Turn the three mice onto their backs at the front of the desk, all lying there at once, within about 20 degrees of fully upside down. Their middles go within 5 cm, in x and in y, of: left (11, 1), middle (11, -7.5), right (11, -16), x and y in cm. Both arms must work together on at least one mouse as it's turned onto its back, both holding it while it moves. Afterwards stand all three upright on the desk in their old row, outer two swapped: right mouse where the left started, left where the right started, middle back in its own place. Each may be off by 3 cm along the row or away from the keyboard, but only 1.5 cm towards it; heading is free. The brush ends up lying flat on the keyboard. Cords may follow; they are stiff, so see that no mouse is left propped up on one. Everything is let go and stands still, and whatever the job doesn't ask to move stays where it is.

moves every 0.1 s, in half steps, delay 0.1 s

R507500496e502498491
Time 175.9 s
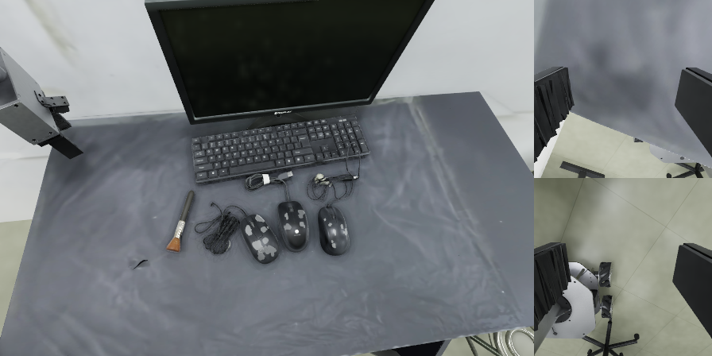C565 R523623147498600501560502420072e502604112 L396620325500600499557499418072e359604315

R526502487502500493500e507494471
R551500472502500483500e514488443
R571494456503500479500e521476416
R584482451504498474500e526460396
R590468449502494470500e529442385
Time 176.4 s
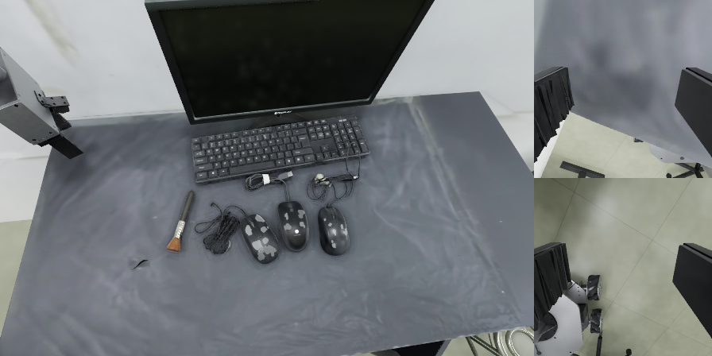C565 R536621140511599503560495420072e506599097 L396620325500600499557499418072e359604315

R586452457504490470500e528422379
R575438470505486472500e527402383
R560430490506480476500e526382396
R539422514507476480500e524366413
R514424536507474486500e525356438
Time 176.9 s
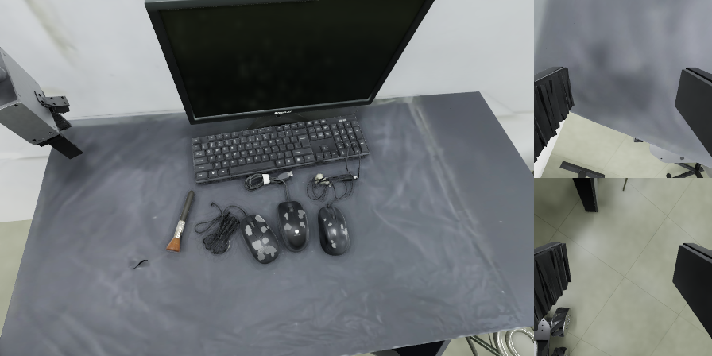C565 R556605134535593514568484429072e514574069 L396620325500600499557499418072e359604315

R490434556506472492500e523358463
R469448570505472497500e522364488
R453462572505474503500e518376506
R448472570503478505500e518394520
R447488559500482508500e515416527
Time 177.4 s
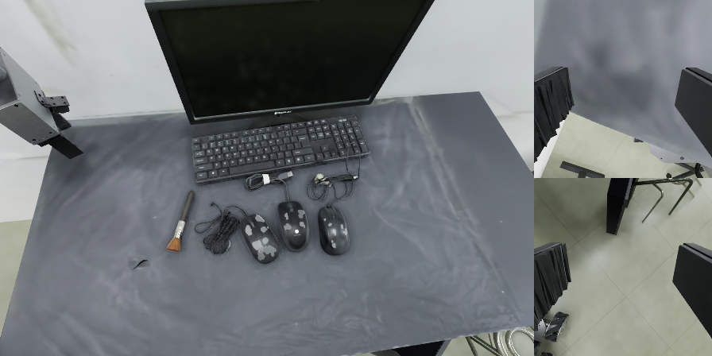C565 R548589154532590531584488448072e519538062 L396620325500600499557499418072e359604315

R456496545500488508500e511438524
R476494525501494504500e503464512
R497494511e501488504
hold
hold
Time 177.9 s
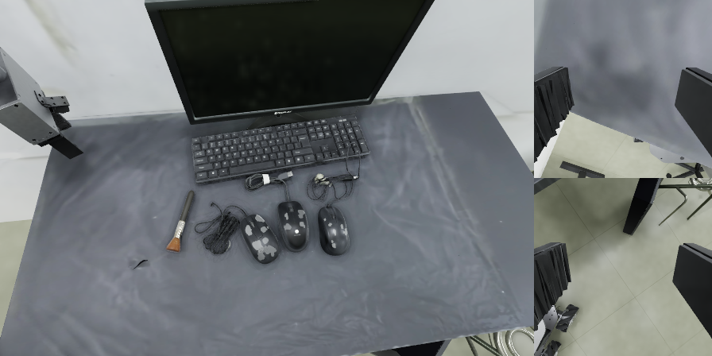C565 R541588160526591532588491454072e521526066 L396620325500600499557499418072e360604315

hold
hold
L506500498e502498499
L519498493500498500500e511496501
L537498484499494498500e519492501
L556496477499494498500e529486501
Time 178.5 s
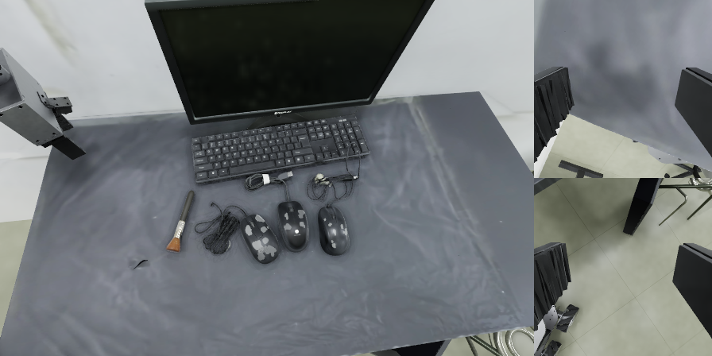C565 R541588161526591532588491454072e521526066 L400620324501600499559499419072e362602315

L567494470498492499500e538480502
L579492461498488499500e544476501
L583492453500486500500e550470501
L588490448500484500500e552466501
L587490446500480500500e555462498
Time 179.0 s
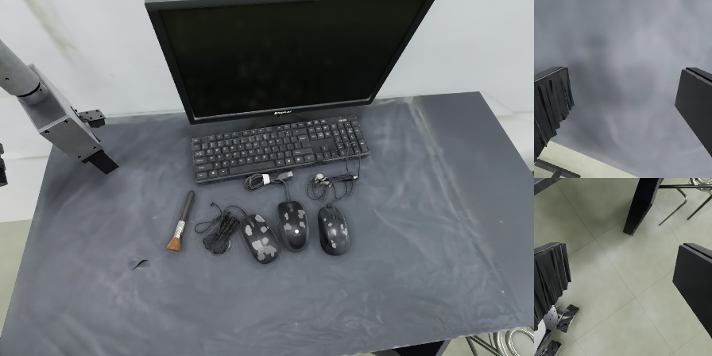C565 R541588161526591532588491454072e521526066 L421619312502600497569497428072e374595315

L583492445501476502500e555458498
L578492442501474502500e553454496
L572490446502472501500e552452494
L566492452503470503500e550450493
L562494459503468503500e546450494
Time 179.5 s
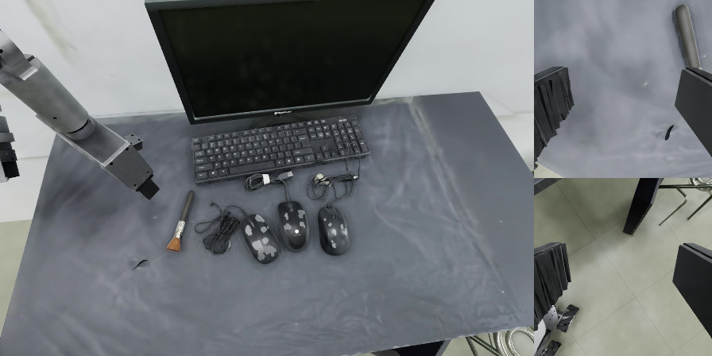C565 R541588161526591532588491454072e521526066 L442617297501600498586499450072e387584314

L555494465504468501500e542450493
L548494471506468500500e535454493
L544494478504470501500e531456492
L535494484504474499500e525464493
L528494490504478499500e519470493
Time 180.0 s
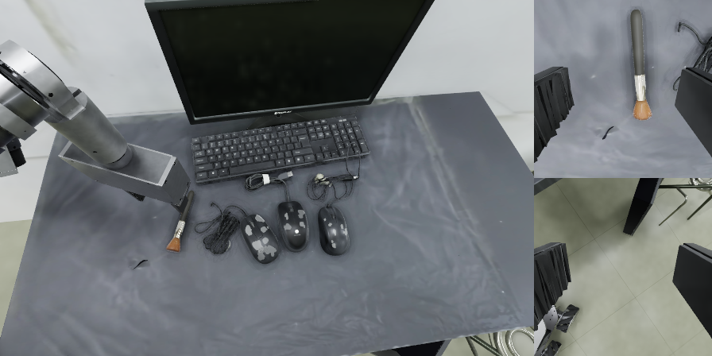C565 R541588161526591532588491454072e521526066 L455616290500600502597500477072e396573312

L521496494502484499500e515478494
L512498497502490499500e508488498
Le504494499
hold
hold
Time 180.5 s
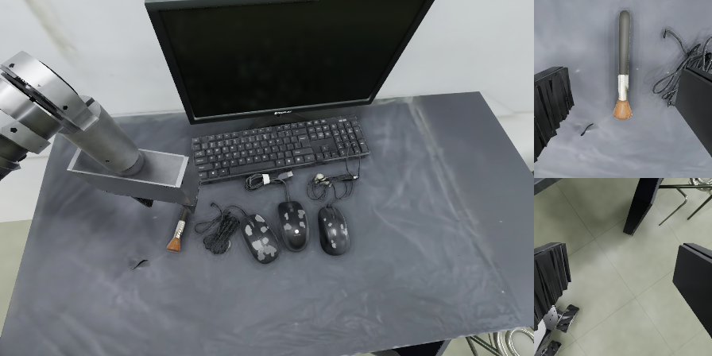C565 R541588161526591532588491454072e521525067 L458615289500600504599500485072e399569311

hold
hold
R491504529506496498500 L499520496500500500491
R484508558509490496500 L498538492500500500491
R477512578511486495500 L496552491501502502483
R472516596515486494500 L495562489501502502485
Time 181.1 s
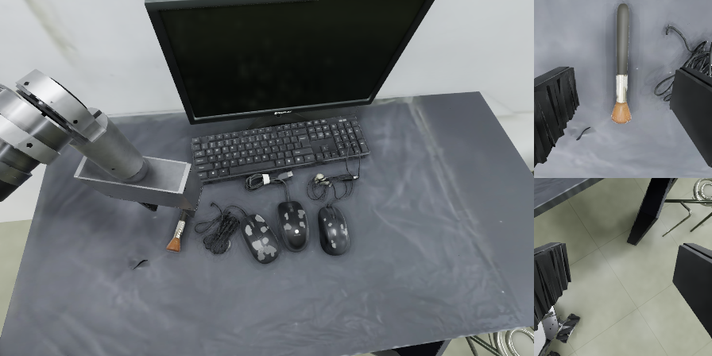C565 R538589173526587542591493459072e523520072 L458622287501600503599500485054e397572311

R469520603517484493500 L497562490500502500484
R469520608517482493500 L496560493500502500487
R469522608515482496500 L497550497500500500491
R467522608518480497500 L498540499501500502494
R467524608518482499500 L498526501
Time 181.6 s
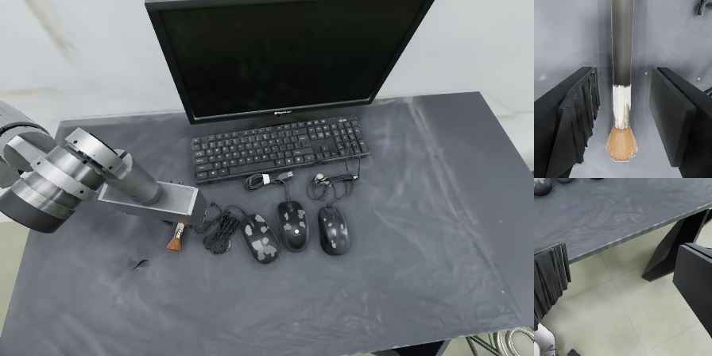C565 R530593204521576561596495473072e527509093 L458636286501600503599500484034e395578310

R467524608516482500500 L498516501
R468522606517482502500 L498510501
R469522601518482504500
R476518583515486502500
R481516567511488501500
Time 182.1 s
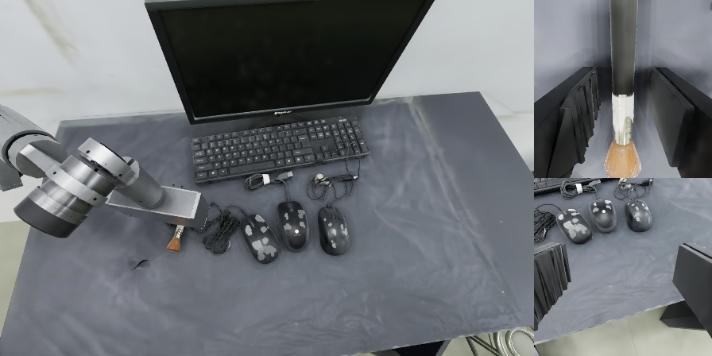C565 R522597232509564576599500488072e530511113 L458638285500600503599500484034e394579309

R486510535504492501500
R498504507
hold
hold
L500500500500500500495
L500500500500500500495
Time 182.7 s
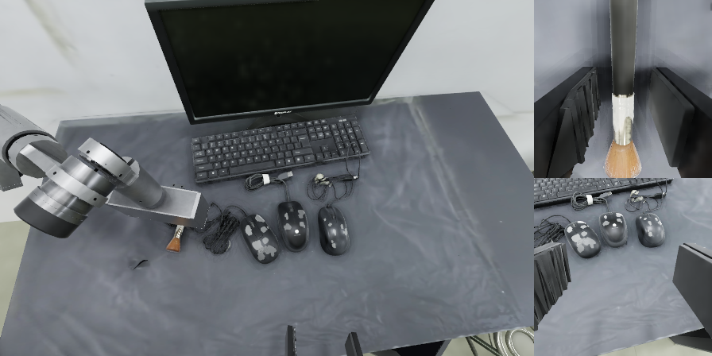C565 R520598237507562578600500491072e530513119 L458638286500600503599500484031e394579309

L500500500500500500493
L500500500500500500495
L502498499500500500493
L500498500500500500495
L500500500500500500493
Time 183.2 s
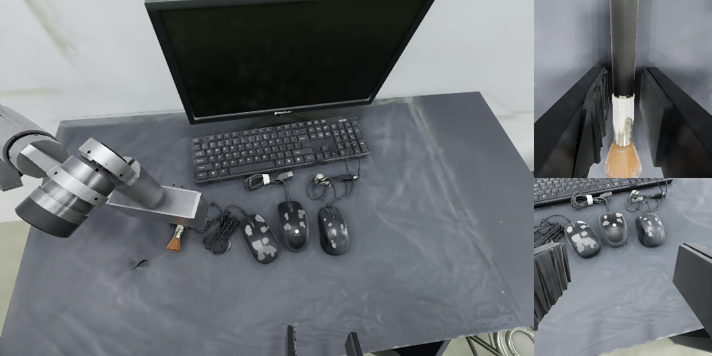C565 R520598237507562578600500491072e530513119 L458638286500600503599501484020e394579309

L500500500500500500493
L500500500500500500493
L500500500500500500494
L500500500500500500495
L500500500500500500495
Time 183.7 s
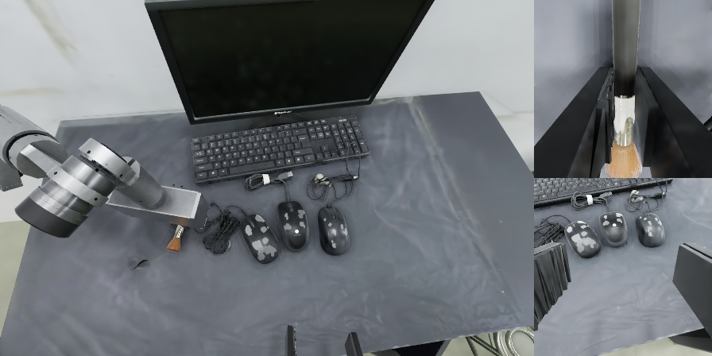C565 R520598237507562578600500491072e530513119 L458638286500600503599500484012e394579309

L500500500500500500495
L503480503500502500506
L504460507502506499500
L510438522506516498500
L517424535508526500500
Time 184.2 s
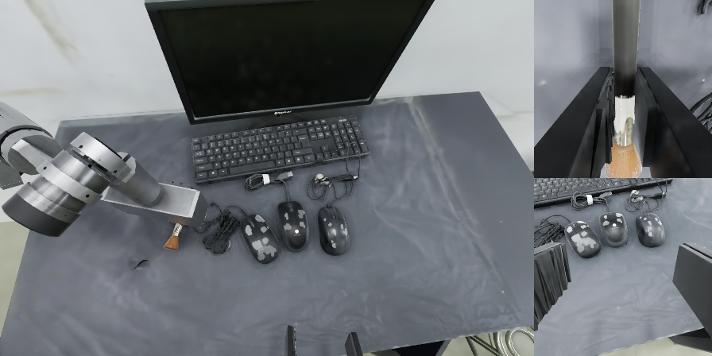C565 R520598237507562578600500491072e530513119 L458631287500600505597502477012e396575310

L527428555513538501500
L535434569516550500500
L536454581519556503500
L540472587520560507500
L541488591523560508500
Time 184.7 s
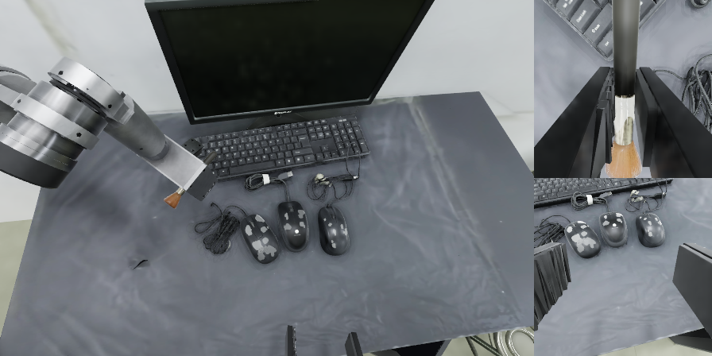C565 R520598237507562578600500491072e530513119 L467616306503598520574511433012e400563313

L541498593523562510500
L535510586522558513500
L533518578522552513500
L525530562517538510500
L519538547513528509500
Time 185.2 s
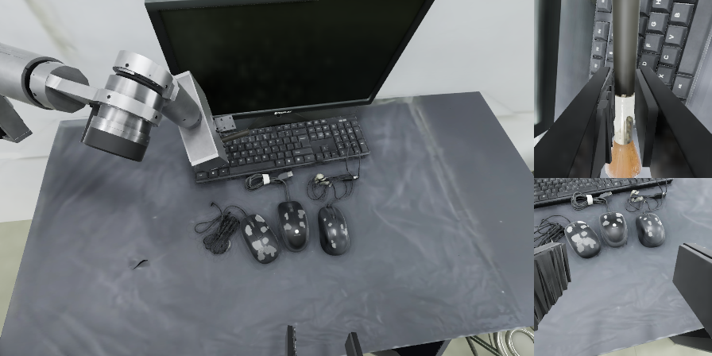C565 R520598237507562578600500491072e530513119 L477620328509593536530532410012e401558313

L512534530508520506500
L503534520505510505500
L502526508503504503500
L501518502
L500510500
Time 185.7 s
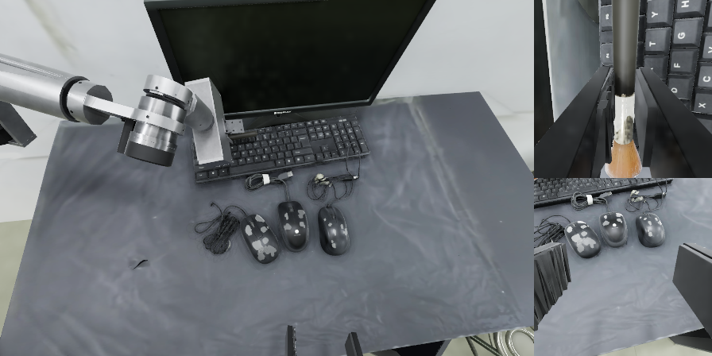C565 R520598237507562578600500491072e530513119 L479627333509591540520538409012e402560312

hold
hold
hold
L500500500500500500514
L500500500500500500514
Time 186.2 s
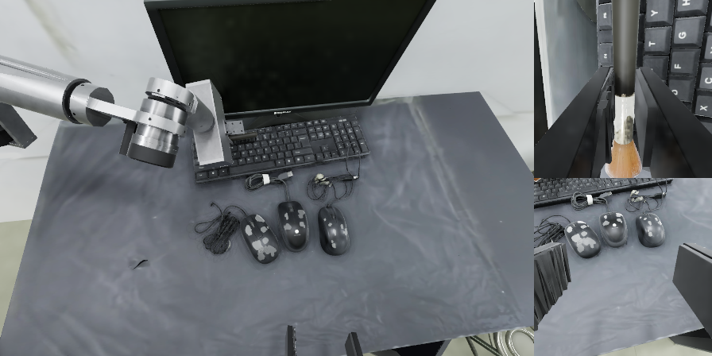C565 R520598237507562578600500491072e530513119 L479628333508591540520538409022e402561311

hold
hold
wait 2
L498484492
L496468486
L495456472499504496500
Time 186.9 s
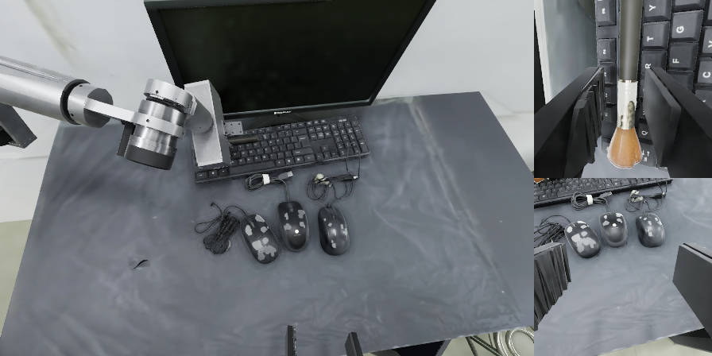C565 R520598237507562578600500491072e530513119 L478626331508591540519538409026e401560313

L493446458498508492500
R503504503502500501500 L491444444493514489515
R506508509 L487442429488520487515
R514520521506500498500 L484442417483526484518
R523528531510500499500 L483444411481528484515
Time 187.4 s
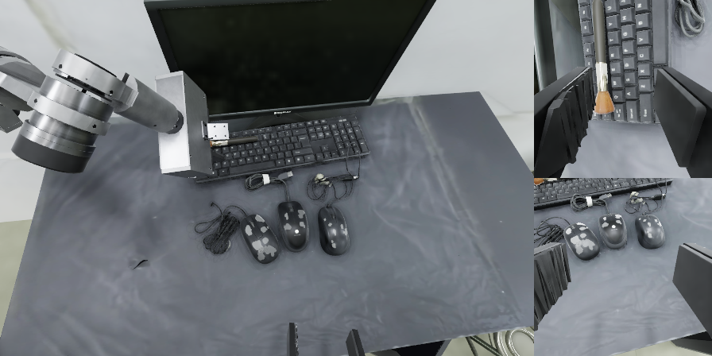C565 R522600239507560580600500492072e531517120 L476610314524592530507529404053e396558320

R526540537510500499500 L482448408479528489514
R532546543512500499500 L481452406477528492511
R533550545513498501500 L480458402479528497507
R533552545513498501500 L479464398478528502505
R533550545512500499500 L480472400478526504500
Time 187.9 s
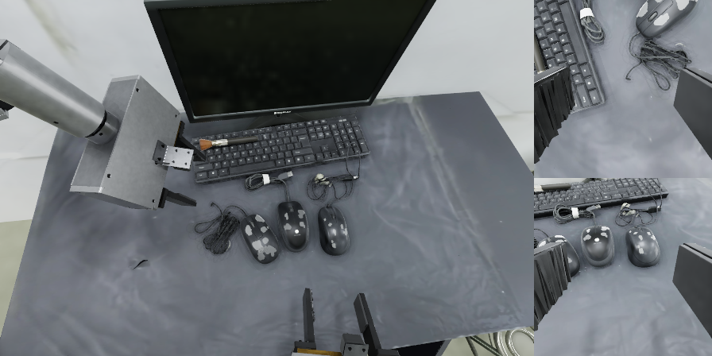C565 R531610252506549587600501493072e532533127 L470598288532595502483508402071e394558323

R533552545512500499500 L480476400481526505500
R530548544513500501500 L481482414486522508500
R530546542512500499500 L483484428488520509500
R526540535510498499500 L492490461495510503500
R520534528506498500500 L499496490
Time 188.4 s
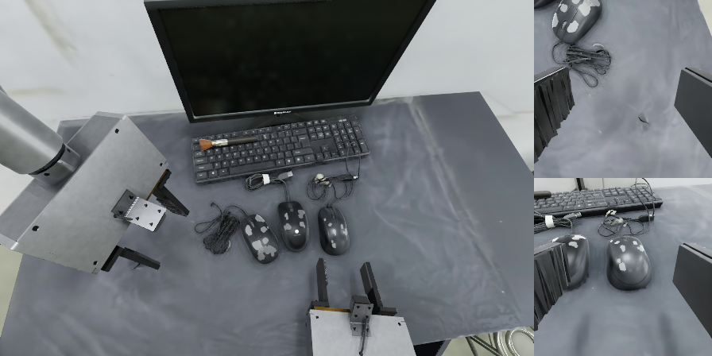C565 R539620263506538592600501494072e530548135 L465594268526595484465494407071e398557319

R510516516
R499504504
hold
hold
R501514510
R503528520498498501500
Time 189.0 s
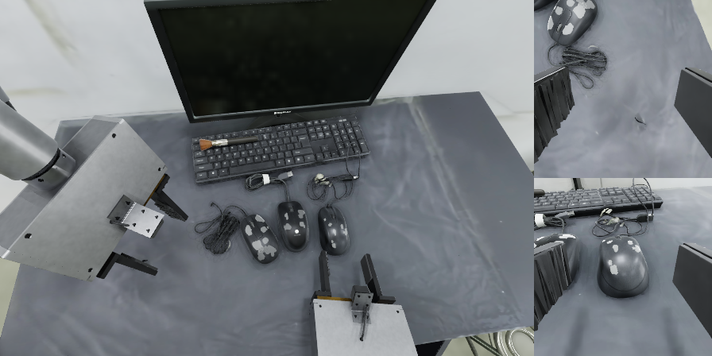C565 R541624267505536593600500494072e526553142 L465594267526595484465494407071e399557318

R501538527496496501500
R500542531496496499500
R500534531
R499526529498498499500
R496520524
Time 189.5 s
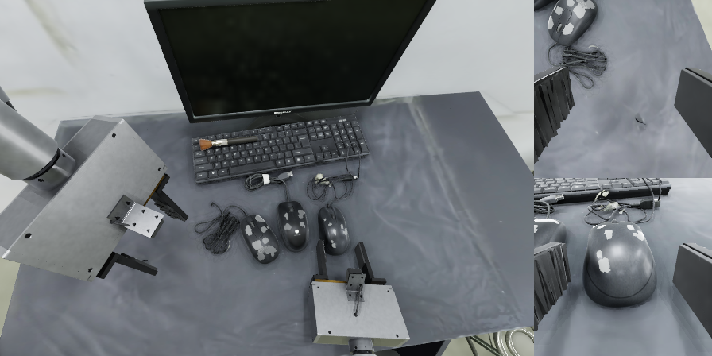C565 R542633274503538592600501496072e519556153 L465594267526595484465494407071e399557318

R497512519
R496506509
hold
hold
hold
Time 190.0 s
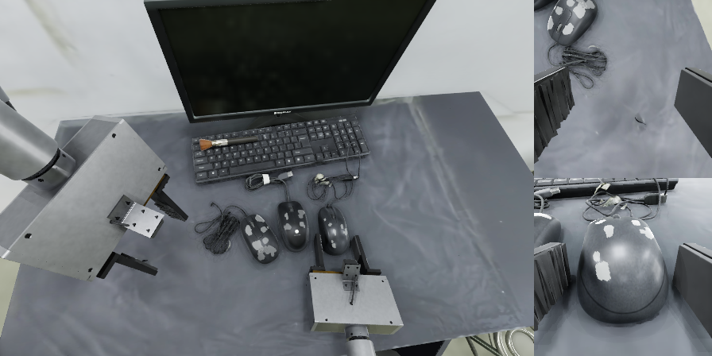C565 R541635277503539592600500497072e515559158 L465594267526595484465494407071e399557318

hold
R500500500500500500495
R500500500500500500495
R500500500501500502493
R500500500500500500493
R500500500500500500493
R501500502500500500493
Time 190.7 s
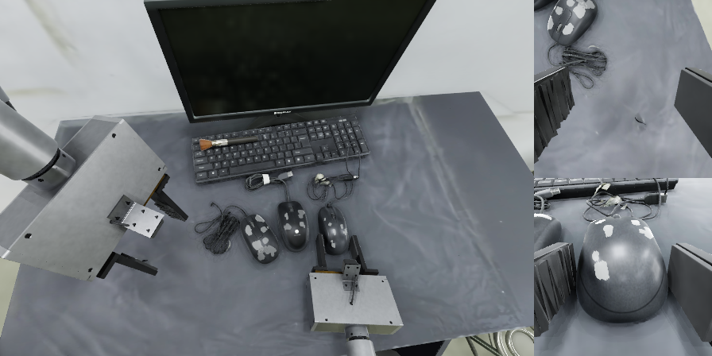C565 R541635277502539592600501497062e514559158 L465594267526595484465494407071e399557318

R500500500500500500493
R500500500500500500506
hold
R502480499501500498500
R504462499501500496500
